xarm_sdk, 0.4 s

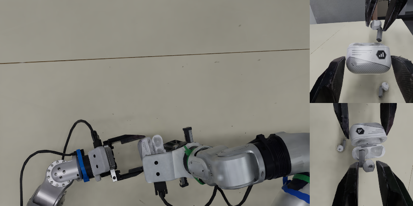R 214 -16 136, 28 39 -88, 92 15 36, 18. L 222 35 102, 23 -97 -7, -97 -23 -11, 54. Camera 81 17 940, 28 -1 -96, -4 -100 0
right.set_servo_cartesian([213.9, -15.6, 136.3, 157.5, -18.2, 106.7])
right.set_gripper_position(190)
left.set_servo_cartesian([222.3, 34.7, 102.3, -119.8, -82.5, -136.8])
left.set_gripper_position(563)

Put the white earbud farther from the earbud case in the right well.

right.set_servo_cartesian([214.9, -15.8, 137.4, 157.5, -18.4, 106.9])
right.set_gripper_position(120)
left.set_servo_cartesian([223.4, 31.7, 105.1, -115.4, -81.7, -141.5])
left.set_gripper_position(130)
